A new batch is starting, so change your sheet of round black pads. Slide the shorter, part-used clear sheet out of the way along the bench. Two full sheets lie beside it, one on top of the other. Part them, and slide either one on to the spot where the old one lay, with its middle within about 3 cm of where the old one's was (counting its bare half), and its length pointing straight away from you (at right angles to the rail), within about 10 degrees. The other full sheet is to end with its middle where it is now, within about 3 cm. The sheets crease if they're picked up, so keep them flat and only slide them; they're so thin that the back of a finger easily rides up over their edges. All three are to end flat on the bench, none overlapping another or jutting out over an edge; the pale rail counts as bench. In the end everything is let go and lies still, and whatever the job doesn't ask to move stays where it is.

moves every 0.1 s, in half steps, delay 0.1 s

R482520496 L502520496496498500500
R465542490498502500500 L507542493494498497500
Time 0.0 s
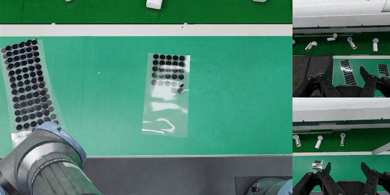C571 R591613345498587550600501501087 L408613343496586550600503502088

R432582481494502499500 L511582487486494497500
R402614474492504499500 L516616481482492494500
R381640468490504497500 L520642478479490494500
R369658463490506497500 L523656474475490493500
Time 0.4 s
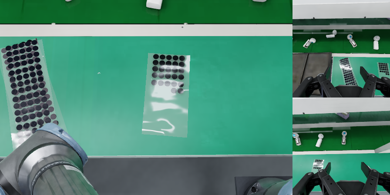C571 R582623343499588548600501500087 L409623341497589545600501504088

R361666460490506497500 L523664472475488493500
R359670460490506497500 L525668472473488493500
R357670458490506497500 L525672472473488493500
R357670458488506497500 L525674472473488493500
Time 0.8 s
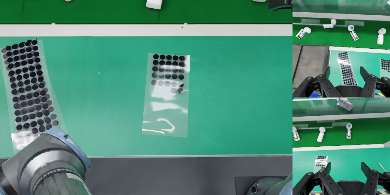C571 R567641339501590544600500498087 L412640339497593536600500509088

R357670458490506497500 L525674472473488493500
R355672459488506497500 L525674470473488493500
R356672457490506497500 L525672470473488491500
R356672457488506497500 L525672470473490491500
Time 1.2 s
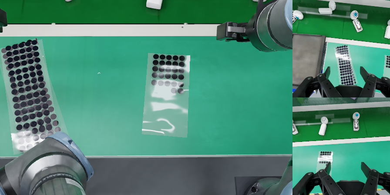C571 R550661334503592540600499496087 L415661335499597525599498514088

R357672458490506497500 L525672470473490491500
R357672458488506497500 L525672470473490493500
R357674458488506497500 L525672470473488493500
R357674458488506497500 L525672470473488493500
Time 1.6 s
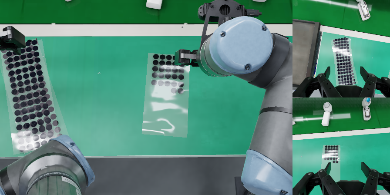C571 R532682330505593536600497493087 L418682332501599514598496518088

R375654461490504497500 L523652472477490494500
R393634465492504497500 L520630476479490494500
R426594475494502499500 L514590483486494497500
R453560483 L509558489490496497500
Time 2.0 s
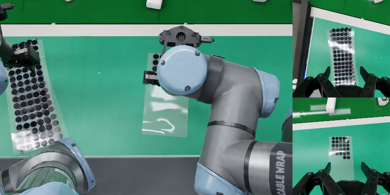C571 R515702325507595531600496491087 L421702329504600503597495523088

R475532491 L505532492
R486516495 L502516496
R494508497 L500508498
R496504498
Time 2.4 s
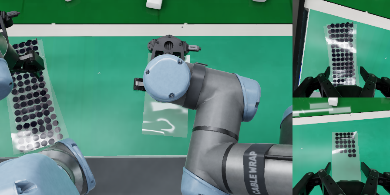C571 R512706324507595530599496491087 L421705328505600501597495524088

hold
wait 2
R495510506506500499500 L491510513
R493520511512498499500 L481520526
R488538519520498498500 L467540545
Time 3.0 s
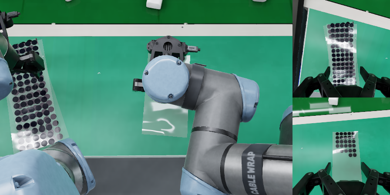C571 R512707324507595531599496491087 L421707328505600501597495524088

R485552525526496497500 L456556562502498500500
R483562526528496497500 L451566567
R483566526530496497500 L451572569
R488562523526496499500 L458568558500498500500
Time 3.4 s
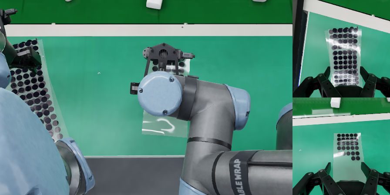C571 R510712326507591540600495492087 L417712334505600501597495525088

R490556519522498498500 L465562549
R493546513514498499500 L477550534
R495536508508500499500 L484540522
R498526504 L491528513
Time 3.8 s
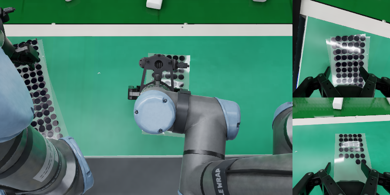C571 R509719329508587548600495493087 L412720340505600501597495526088

R500518502 L495518508
R500512502 L497510506
R500506502 L498506504
hold
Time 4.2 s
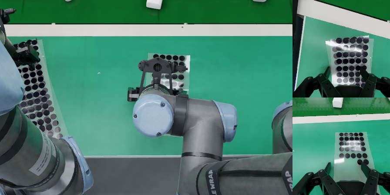C571 R509722329508587549600495492087 L412723341505600501597495526088

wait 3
R502500500 L502500500
R504502500 L504498500
R506502501 L508498503
R510504499 L512498503
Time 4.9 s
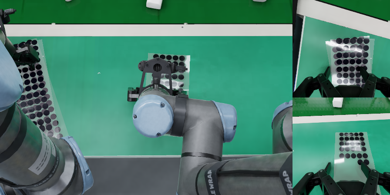C571 R509722329508587549600495492087 L411723341505600501597495526088

R512502499 L520498506
R516502498 L523500506
R520500498 L529500509
R520500498 L533500509
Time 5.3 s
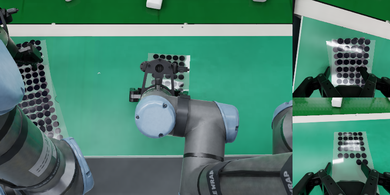C571 R510722329508587549600495492087 L413723342505600501597495526088

R522500498 L531500509
R522500498500498502500 L529498509
R524500498 L520496498
R524500498 L514492485502502500500
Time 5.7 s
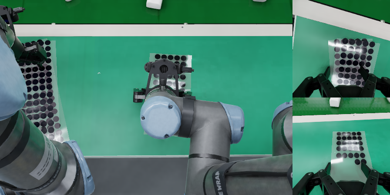C571 R513722329508587549600495493087 L417723343505600501597495526088

R524500498 L508490461500508500500
R522500498 L506488436500512500500
R522500498500498500500 L506494420500514500500
R522498498 L505498412500516500500
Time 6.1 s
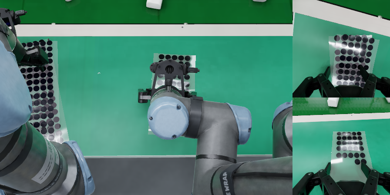C571 R515723328507587550600496493087 L418722339505600501597495523088

R522498498 L504504424500514500500
R524498498 L504508440500510500500
R524500498 L504508460500506500500
R524500498 L504504476
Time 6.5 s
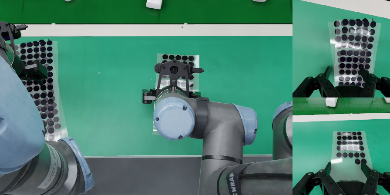C571 R518722328507587550600496494087 L418723330505600500598495518088

R524500498500498500500 L505502486
R522500498 L507500495
R522500498 L510500497
R522500498 L512500499
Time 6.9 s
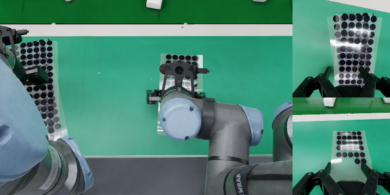C571 R521722328507587550600496495087 L419723328505600500598495517088

R524500498500498500500 L516500500
R524500498 L518498500
R524498498 L522498500
R524500498500498500500 L522498500
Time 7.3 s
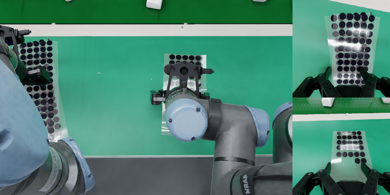C571 R523722328506586550600496495087 L421723328505600500598495517088

R520500498 L524498500
R518500500 L524500498
R512500499 L522500498
R508500499 L520500500
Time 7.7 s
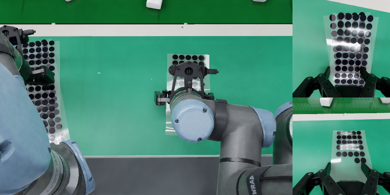C571 R526722328506586550600496496087 L423723328505600500598495517088

R506500499 L514500499
R504500500 L510500499
L506500499
L504500498
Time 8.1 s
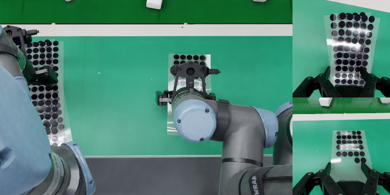C571 R527722328506586550600496496087 L425723328505600501598495517088

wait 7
R502500500 L498498500500504500500
R504498500 L498496500500506500500
R510498501 L498496498500510500500
R514500503 L498496498500512500500
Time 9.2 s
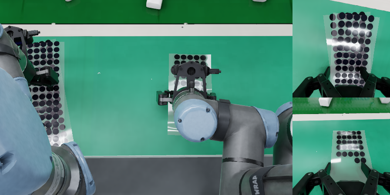C571 R527722328506587550600496496087 L425723327505600500599495516088

R520500504 L502496498500512500500
R522500504 L504498496500512502500
R522500504 L510498499502510502500
R522500502 L514498499502506502500
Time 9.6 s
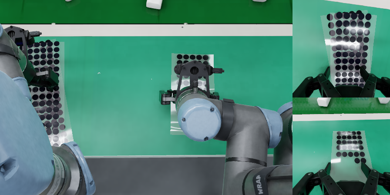C571 R529722328506587550600496496087 L426723327505600500599495510088

R522500502 L518500500
R522500502 L520500500
R522500502496500500500 L524500502
R522500500494498499500 L524500502
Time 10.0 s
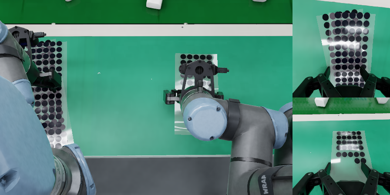C571 R532722328506587550600496496087 L428723327504600500599496509088

R522500500492498501500 L526500503
R522500500490498501500 L526500503
R520500500492498501500 L522500502
R516500500492500501500 L518500502
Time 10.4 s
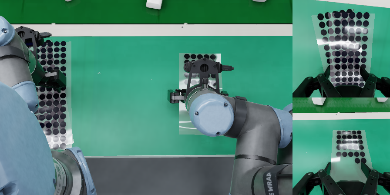C571 R535722328505588547600496497087 L432723327504600501600496509088

R512500499 L512500501
R508500501 L506500503
hold
hold
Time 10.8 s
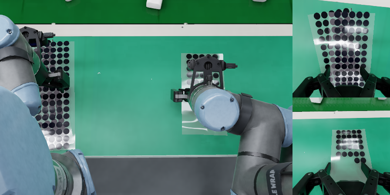C571 R536722328505589545600496497087 L433723327504600501600496509088

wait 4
R500500500 L502498502
R504500500 L506498501
R510502501496498500500 L514500501
R514502501 L520500500500502500500
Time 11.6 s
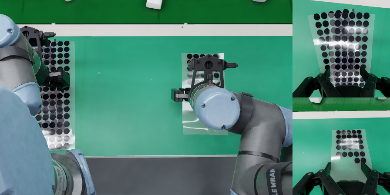C571 R536722329505589544600496497087 L433723327504600501600496509088

R518502502494498499500 L526500501
R520502502494498499500 L528500501
R522502502492500499500 L530500499
R524500500492500499500 L530500499
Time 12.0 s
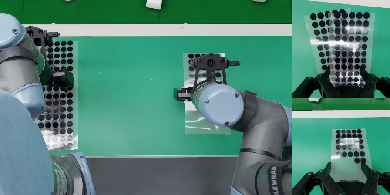C571 R538723329505590542600496498087 L436723327504600501600496508088

R524500500492500499500 L532500499498502498500
R524500500492498499500 L532500499
R524502500492498499500 L532500499
R524502500492498501500 L532500499
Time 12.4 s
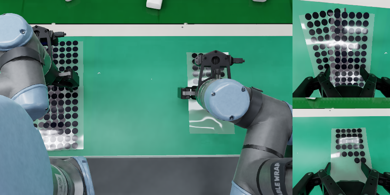C571 R541723329505592539600495498087 L439723327504600501600496508088

R524502500494498501500 L532500499
R524502500494498501500 L530500499500502500500
R524502500494498499500 L530500499
R524502498494500499500 L530500499
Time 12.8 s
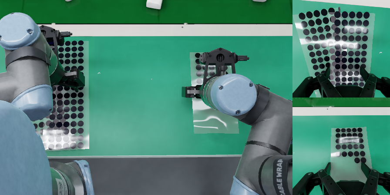C571 R543723329504593537600496499087 L443723327505600500600495507088

R524502498494500499500 L532500499
R524502498494500499500 L532500499
R524502498494498499500 L532500499
R524502498492498499500 L530500501500502500500
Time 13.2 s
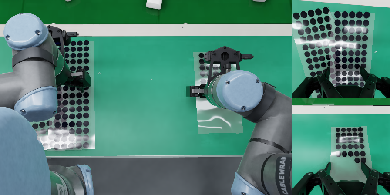C571 R546723329504594534600496500087 L447723327504600500600496507088

R524502498492498499500 L530500501
R524500498494498499500 L530500501
R522500498494498499500 L530500499
R522500498494498499500 L530500499
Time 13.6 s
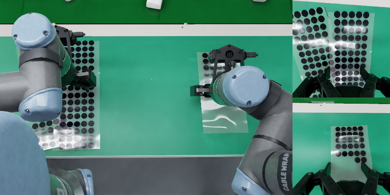C571 R549723329504595532600496500087 L450723328504600500600496506088

R520500498 L530500499
R516500500 L530500499500502500500
R512500499 L530500501
R508500499 L532502501
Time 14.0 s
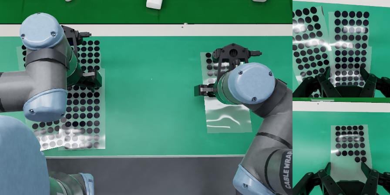C571 R552723329504595530600495501087 L454723328504600500600496506088

R504500500 L532502501
L532502499
L530500499500502500500
L530500499
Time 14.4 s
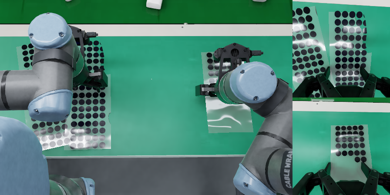C571 R552723329504595530600495501087 L458723328504600500600496505088

L526500499
L522500500
L516500500
L510500499
